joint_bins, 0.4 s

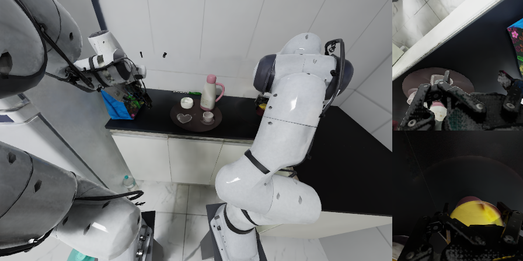R joints -21 33 -14 -89 8 121 -15, 584 -591 70, -1 1 -100, 42 91 0, 86. L joints -27 -10 26 -136 -13 139 51, 532 171 171, 22 -22 -95, 71 71 0, 88. Camera -114 8 611, 69 -14 -71, -13 -99 7

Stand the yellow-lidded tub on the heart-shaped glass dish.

128 127 128 128 128 128 128 133 128 128 128 128 128 128 128 255
